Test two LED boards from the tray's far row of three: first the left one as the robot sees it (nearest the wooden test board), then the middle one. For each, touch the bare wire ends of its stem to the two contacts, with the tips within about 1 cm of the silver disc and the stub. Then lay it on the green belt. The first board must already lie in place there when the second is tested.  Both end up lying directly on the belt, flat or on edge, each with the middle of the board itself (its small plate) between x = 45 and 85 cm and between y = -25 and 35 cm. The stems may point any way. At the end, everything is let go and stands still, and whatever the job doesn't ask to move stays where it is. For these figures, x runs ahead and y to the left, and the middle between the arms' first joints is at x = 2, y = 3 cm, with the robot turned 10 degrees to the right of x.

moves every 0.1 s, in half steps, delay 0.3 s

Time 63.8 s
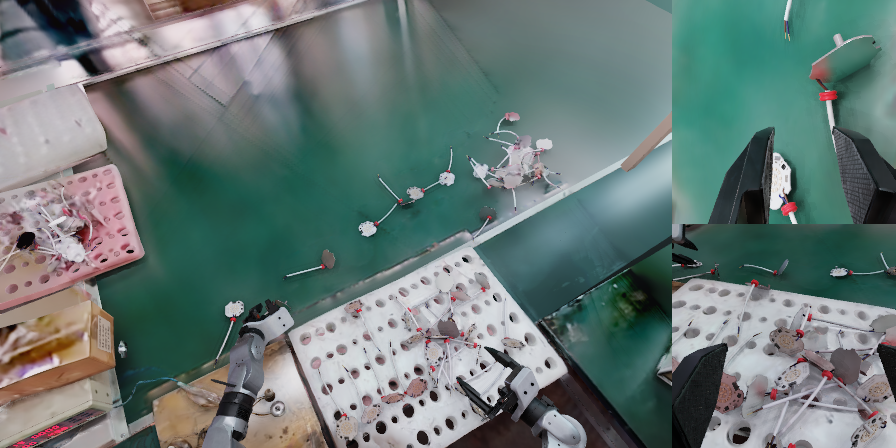C558 R563697294436526572575500566083e574702224 L452727331502565576549566443038e448685251

L513472484502500496509
L511492500
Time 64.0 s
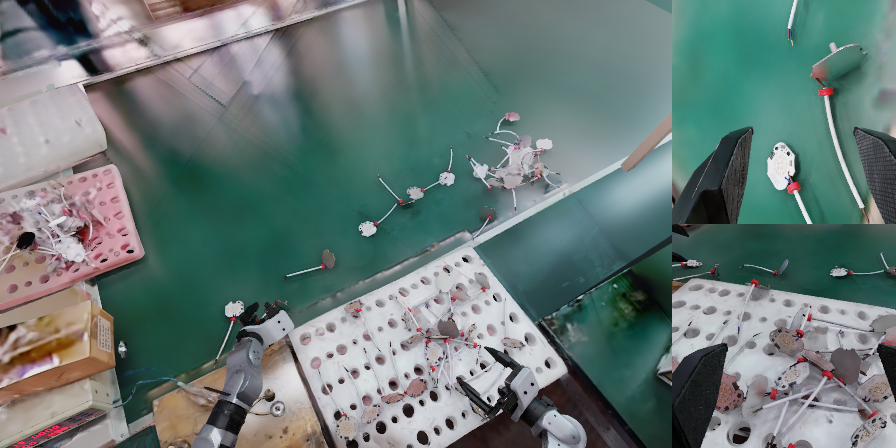C558 R563697294436526572575500566083e574702224 L453720326503565576549565442065e444682248

L502494501
L503494503
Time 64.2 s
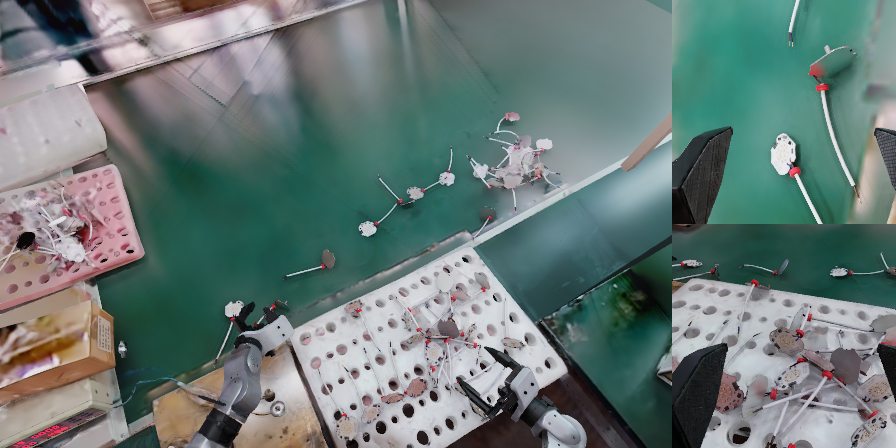C558 R563697294436526572575500566083e574702224 L455716323503566575549565442081e441680245

L503492503
hold
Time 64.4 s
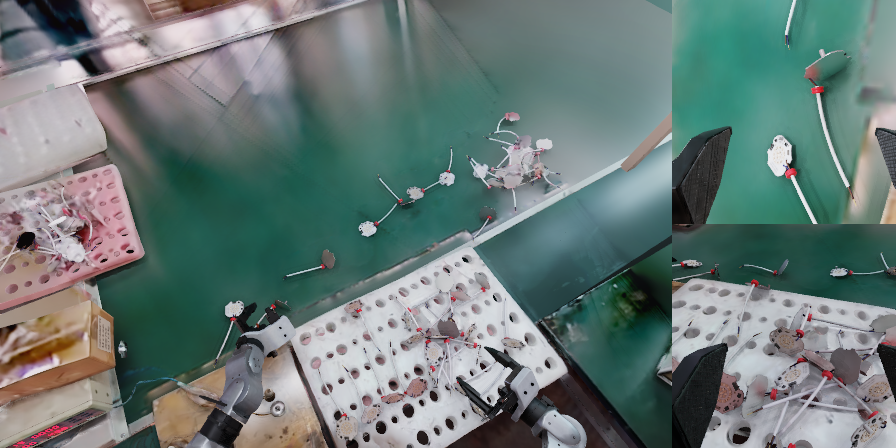C558 R563697294436526572575500566083e574702224 L455716322503566575549564441081e441680245

hold
hold
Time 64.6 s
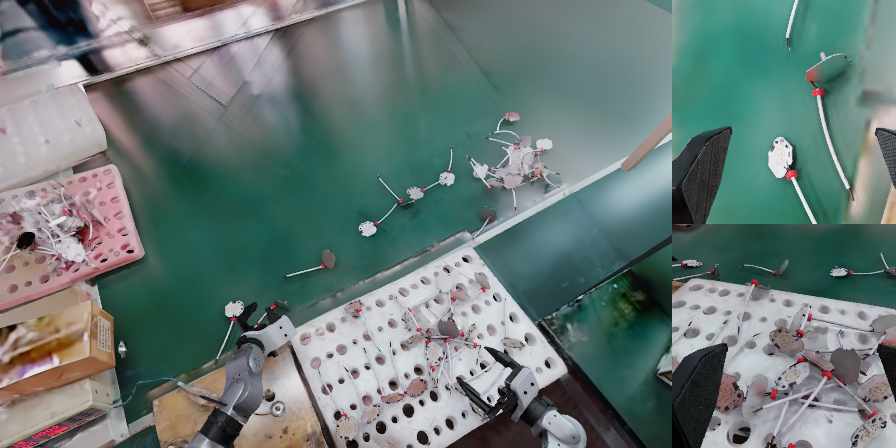C558 R563697294436526572575500566083e574702224 L456715323504565576549565442081e441680245

hold
hold
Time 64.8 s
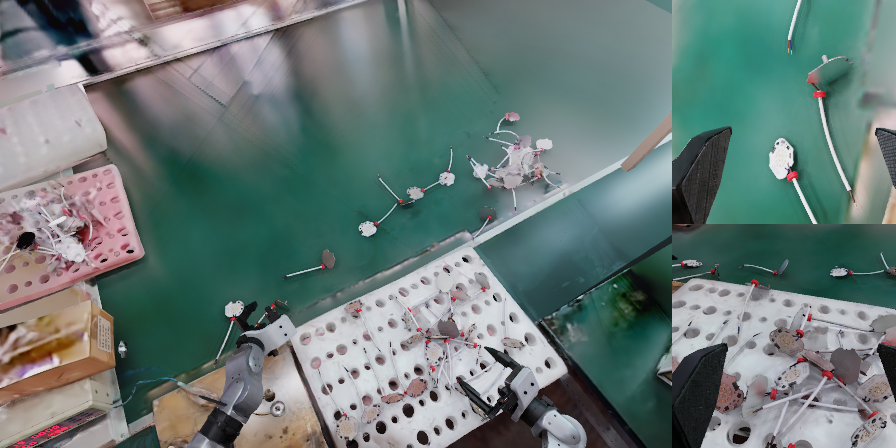C558 R563697294436526572575500566083e574702224 L456715323504565576550564442081e441681245

hold
hold
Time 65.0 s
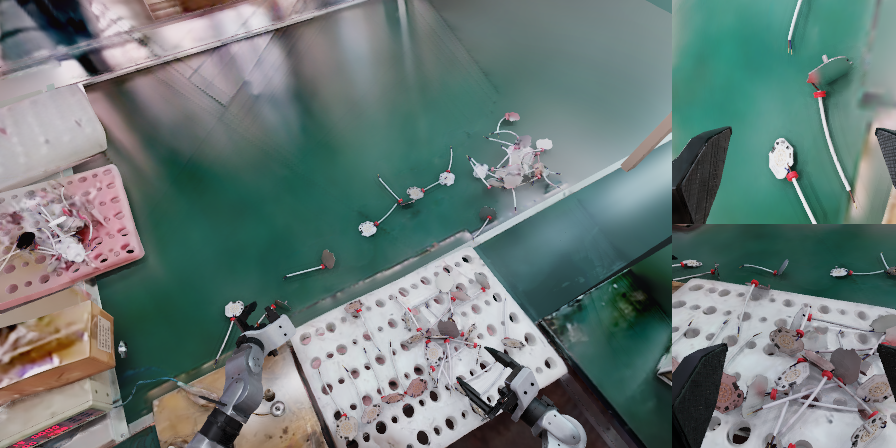C558 R563697294436526572575500566083e574702224 L456715323504565576550564442081e441681245

hold
hold
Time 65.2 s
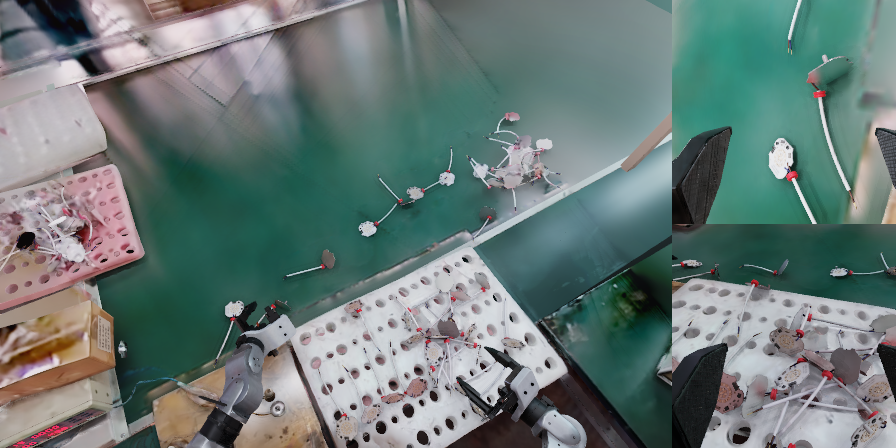C558 R563697294436526572575500566083e574702224 L456715323504565576550564442081e441681245

hold
hold
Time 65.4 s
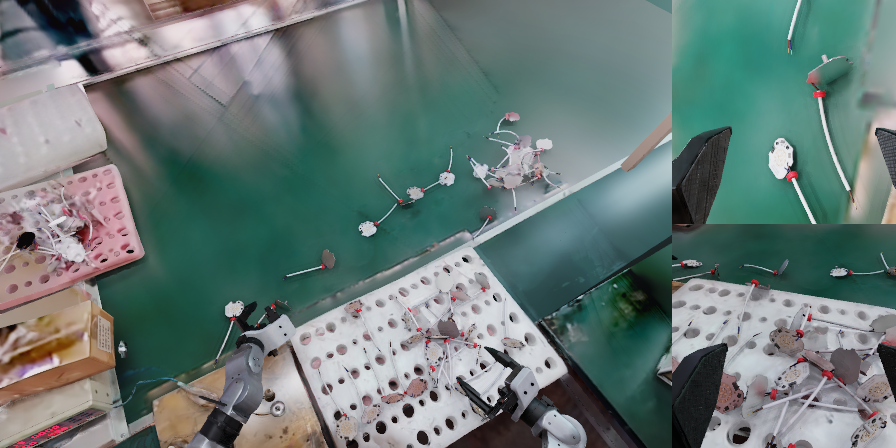C558 R563697294436526572575500566083e574702224 L456715323504565576550564442081e441681245

hold
hold
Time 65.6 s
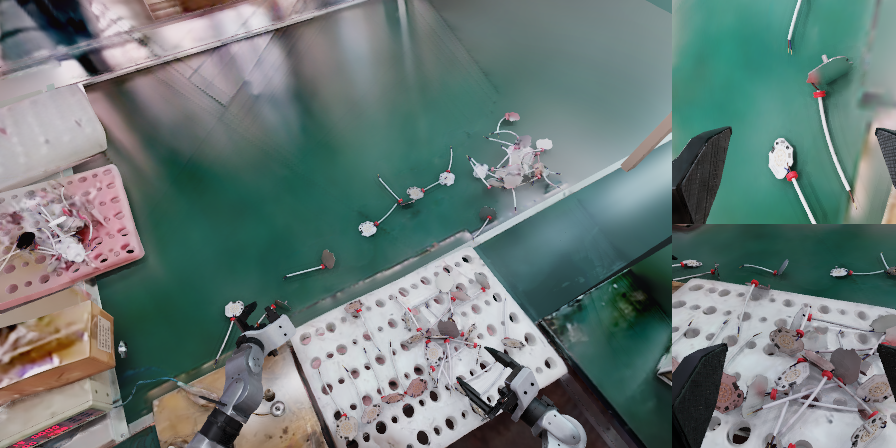C558 R563697294436526572575500566083e574702224 L456715323504565576550564442081e441681245

hold
hold
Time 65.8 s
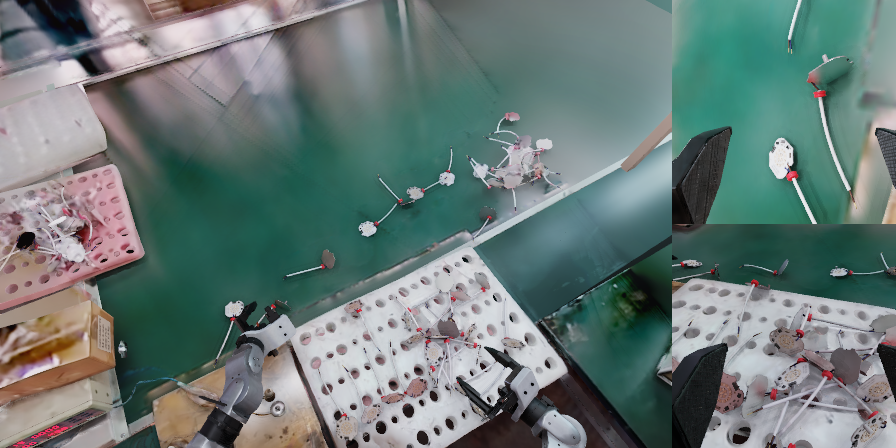C558 R563697294436526572575500566083e574702224 L456715323504565576550564442081e441681245

done
